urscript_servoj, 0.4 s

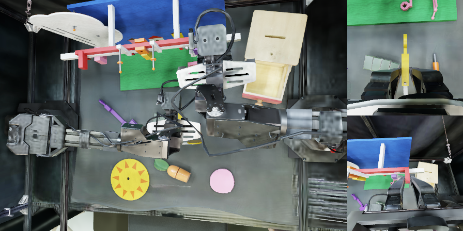R joints -3 -14 12 -49 87 85, 174 -172 320, 76 4 -65, 5 -100 0, 12. L joints -4 36 -28 18 83 -98, 16 -47 99, 31 1 -95, 0 -100 -1, 12. Camera 1 -209 875, 5 23 -97, 1 -97 -23
servoj([-0.0512, -0.2446, 0.2010, -0.8551, 1.5197, 1.4866]) # right
rq_move(206) # right
servoj([-0.0779, 0.6287, -0.4941, 0.3083, 1.4504, -1.7025]) # left
rq_move(204) # left

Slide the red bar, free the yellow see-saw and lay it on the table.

rq_move(255) # right
servoj([-0.0169, 0.7325, -0.6263, 0.0636, 1.4149, -1.6155]) # left
rq_move(255) # left
